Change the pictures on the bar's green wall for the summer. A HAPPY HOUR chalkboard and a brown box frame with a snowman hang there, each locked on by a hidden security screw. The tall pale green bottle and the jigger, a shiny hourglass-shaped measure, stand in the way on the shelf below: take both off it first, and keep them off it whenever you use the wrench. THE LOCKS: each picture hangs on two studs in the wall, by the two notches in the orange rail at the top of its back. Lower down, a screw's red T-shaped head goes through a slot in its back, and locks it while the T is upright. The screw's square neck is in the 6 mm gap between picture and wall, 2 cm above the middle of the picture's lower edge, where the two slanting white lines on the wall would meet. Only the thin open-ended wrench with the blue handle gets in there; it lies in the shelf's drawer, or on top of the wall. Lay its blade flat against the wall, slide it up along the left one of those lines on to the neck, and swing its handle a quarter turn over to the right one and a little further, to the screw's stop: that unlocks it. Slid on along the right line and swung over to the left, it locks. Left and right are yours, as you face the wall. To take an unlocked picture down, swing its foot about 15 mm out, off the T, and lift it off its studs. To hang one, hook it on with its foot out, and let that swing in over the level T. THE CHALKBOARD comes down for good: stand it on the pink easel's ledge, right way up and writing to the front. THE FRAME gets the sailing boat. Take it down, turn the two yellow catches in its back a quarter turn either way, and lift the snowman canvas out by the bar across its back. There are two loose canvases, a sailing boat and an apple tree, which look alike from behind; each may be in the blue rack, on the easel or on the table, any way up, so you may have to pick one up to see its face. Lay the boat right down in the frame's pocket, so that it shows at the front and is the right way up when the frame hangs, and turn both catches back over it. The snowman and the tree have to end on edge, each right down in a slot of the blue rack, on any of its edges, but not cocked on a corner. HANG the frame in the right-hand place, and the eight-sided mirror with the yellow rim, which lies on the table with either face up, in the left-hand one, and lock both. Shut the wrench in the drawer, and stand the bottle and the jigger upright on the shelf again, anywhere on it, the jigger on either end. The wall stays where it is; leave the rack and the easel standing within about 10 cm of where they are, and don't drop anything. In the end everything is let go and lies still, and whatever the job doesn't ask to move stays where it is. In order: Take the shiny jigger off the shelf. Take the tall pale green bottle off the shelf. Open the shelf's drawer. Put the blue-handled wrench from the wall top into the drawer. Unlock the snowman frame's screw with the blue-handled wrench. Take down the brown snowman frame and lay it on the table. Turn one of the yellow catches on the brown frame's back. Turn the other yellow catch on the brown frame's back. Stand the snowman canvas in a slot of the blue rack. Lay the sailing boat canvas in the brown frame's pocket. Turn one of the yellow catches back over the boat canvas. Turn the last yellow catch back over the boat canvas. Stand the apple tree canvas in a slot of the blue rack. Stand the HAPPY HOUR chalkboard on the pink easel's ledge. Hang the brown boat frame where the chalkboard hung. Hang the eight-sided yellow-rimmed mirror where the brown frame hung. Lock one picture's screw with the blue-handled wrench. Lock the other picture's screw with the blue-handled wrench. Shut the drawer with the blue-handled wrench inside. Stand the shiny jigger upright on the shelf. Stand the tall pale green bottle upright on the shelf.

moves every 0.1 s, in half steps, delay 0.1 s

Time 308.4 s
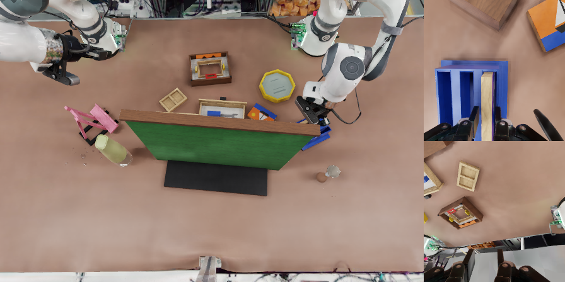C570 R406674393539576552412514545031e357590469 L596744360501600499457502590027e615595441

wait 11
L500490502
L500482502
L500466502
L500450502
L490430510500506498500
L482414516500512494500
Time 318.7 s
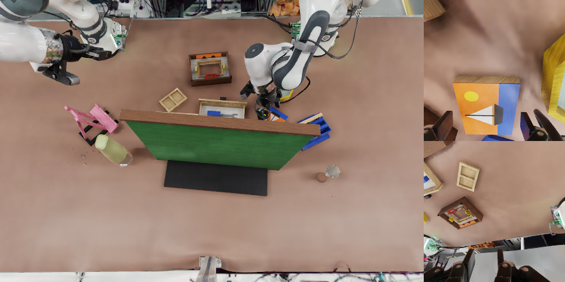C570 R406674393539576552412514545031e357590469 L562758372534591474560500580085e593604433

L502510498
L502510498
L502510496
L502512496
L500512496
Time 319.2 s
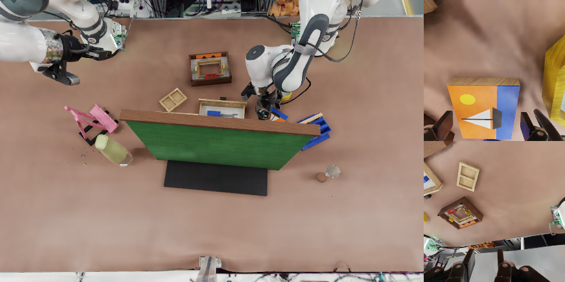C570 R406674393539576552412514545031e357590469 L563760371534591475560500580085e593605432

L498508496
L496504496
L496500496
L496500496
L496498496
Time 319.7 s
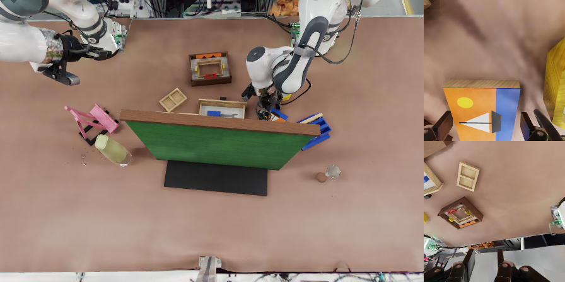C570 R406674393539576552412514545031e357590469 L563761371534591475560500580085e592605431

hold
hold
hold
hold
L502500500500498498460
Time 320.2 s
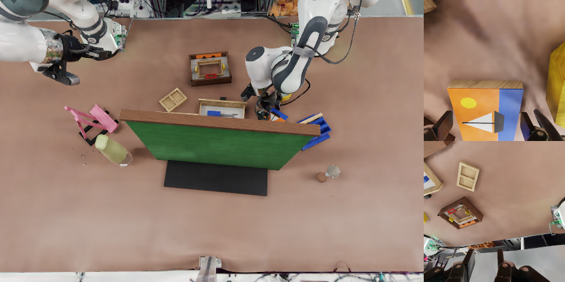C570 R406674393539576552412514545031e357590469 L563761371534591474560500580085e592605431

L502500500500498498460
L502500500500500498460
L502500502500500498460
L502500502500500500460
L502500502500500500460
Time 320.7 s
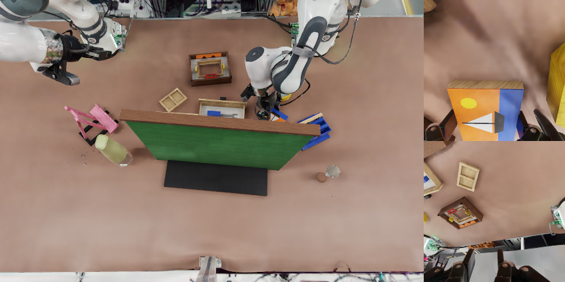C570 R406674393539576552412514545031e357590469 L563761371534590474560500580075e592605431

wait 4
L502478502
L502454502
L502432502
L500412502
L498420506
L500438512
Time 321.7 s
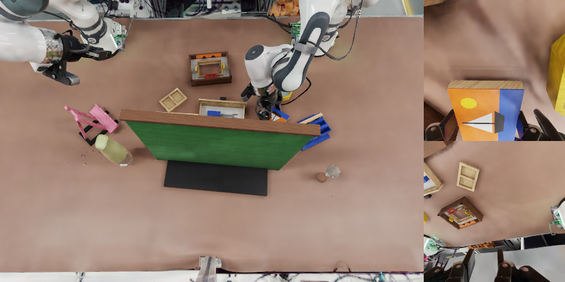C570 R406674393539576552412514545031e357590469 L563756369535590473560501580075e593604433

L504460520
L506476524506500502490
L506482524506500502490
L506482516
L504484508
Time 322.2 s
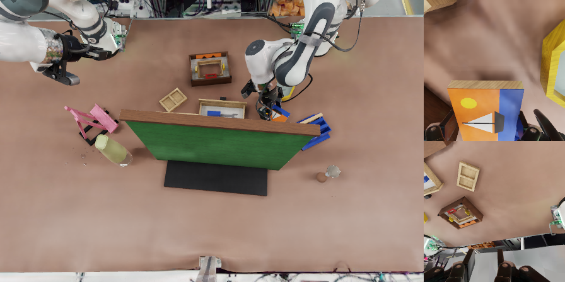C570 R406674393539576552412514545031e357590469 L562752370535590474560500580075e596601436

L504488502
L504494498
hold
L500504498
L496506498
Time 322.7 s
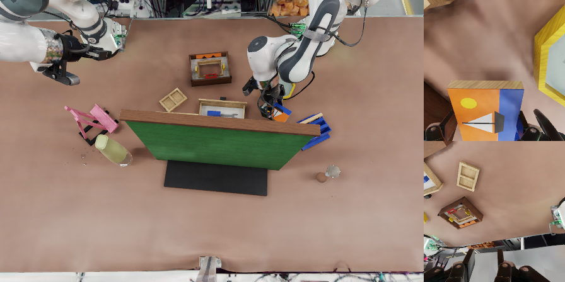C570 R406674393539576552412514545031e357590469 L563749371534590474560500580075e598599438

L496506500
L496506498
L496506498
L496506498
L496506498
L496506498
L496506498
L496506498
L496506498
L496506498
L496504496
L496502496
L496500496
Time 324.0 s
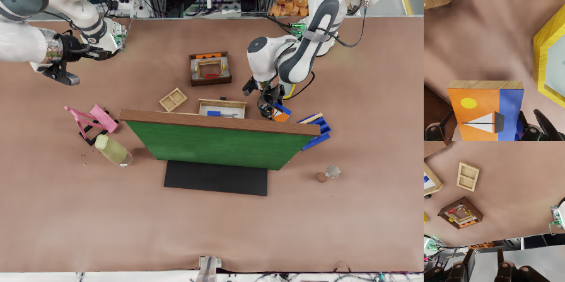C570 R406674393539576552412514545031e357590469 L563750371534590474560500580075e598600438

L496500496
hold
hold
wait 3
R530494534516510498500 L476484516492500510490
R562486570530522496500 L450466530484500522490
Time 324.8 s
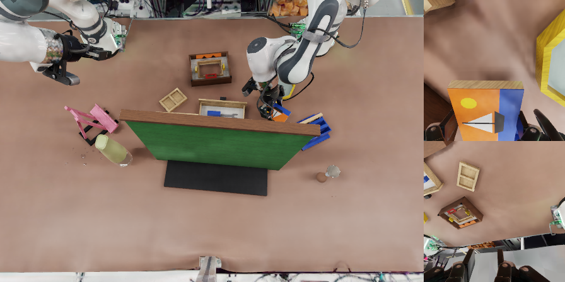C570 R406674393539576552412514546031e357590470 L562750371533591474560501580075e598600438

R591482599542530494500 L428448546476500532490
R605484619546536494500 L424430558470502536490
R613490621552540494500 L420412570466502540490
R619494619554544494500 L420402574464502544490
R629510587560548492500 L416396579462502548490
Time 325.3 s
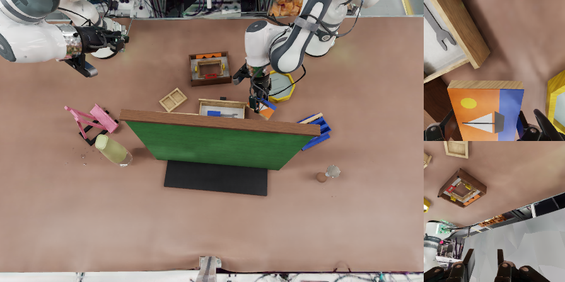C570 R422670408551558563422501562031e357590471 L545744377514592462556524579075e600597444

R636528555564552492500 L412394581460500550490
R640548513566554494500 L410394581460500550490
R640562485568552496500 L406396581458500552490
R638566499556540498500 L404396579458502552490
R638566521542528500500 L404396573456500552490
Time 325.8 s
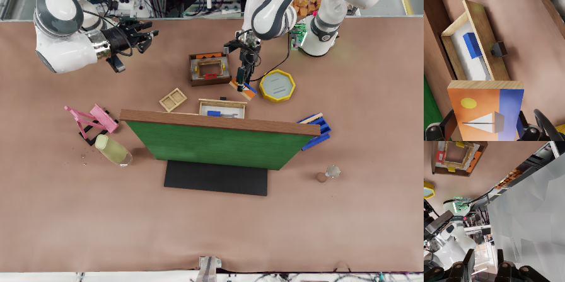C570 R447673416573529562442477578031e360590469 L524729391486581442541558571075e606593456

R598552525524516502500 L404394569456500552490
R558532520512510504500 L402392567454500554490
R522514506506508504500 L398390565454500554490
R506506494504510504500 L392388563454502556490
R504504492504510502500 L386390563454502556490
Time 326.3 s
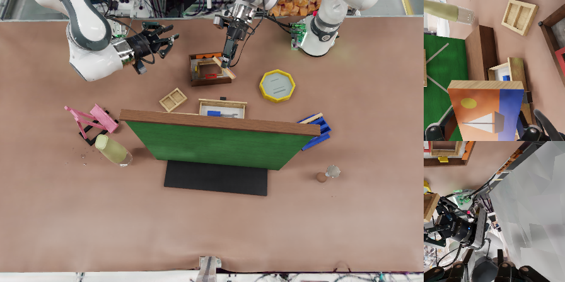C570 R462679420576520561446468578031e364591460 L503712407463552423512585551075e605592464

R504504492502510502500 L382396563456502556490
R502506496502508502500 L378408565458502554490
R498506502 L372418567460504554490
R498502506 L368424567460504554490
R498500506 L366428567462502554490e366554497
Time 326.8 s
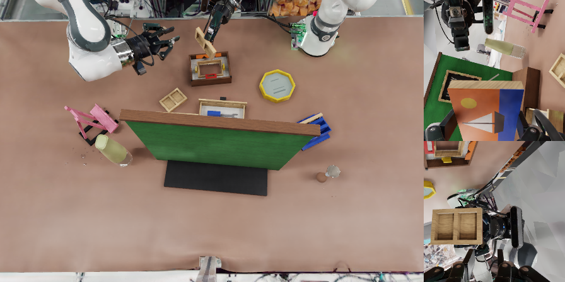C570 R462680418579520559450466579031e364591460 L485694418452518414483594529075e598594467

R500496506 L400452547474502538490e398544503
R500496504 L434474526484502522490
R500496502 L464484506490504510490
L482480492492504506490
L490474490492504506490
